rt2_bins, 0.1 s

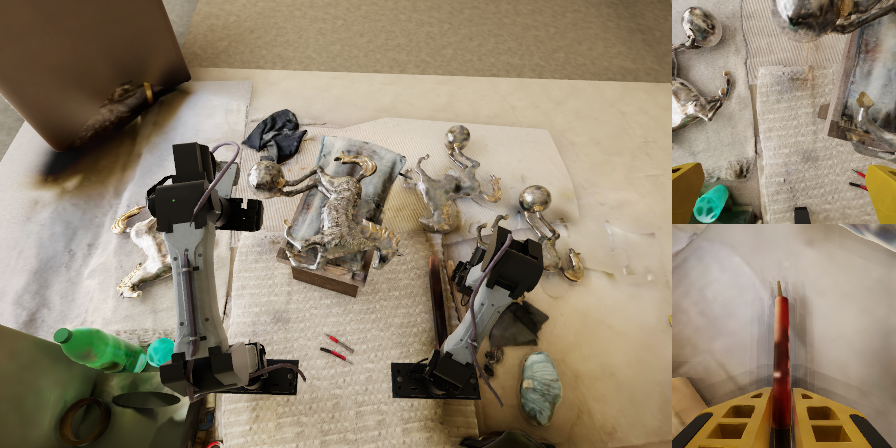R 329 -394 1, 47 -31 -83, -55 -84 1, 10. L 277 257 426, 46 -1 -89, -4 -100 0, 94. Camera -119 41 1095, 49 -1 -87, 2 -100 2

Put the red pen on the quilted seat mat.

0 122 133 141 128 128 129 255 128 128 128 128 128 128 0
